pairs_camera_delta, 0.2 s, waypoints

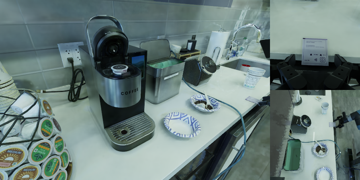R 736 64 754, -46 26 85, 80 -29 52, 85. Camera 435, 1 -87 -49

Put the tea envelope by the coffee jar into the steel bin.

position x=-1 y=+3 z=+3 grip=-40
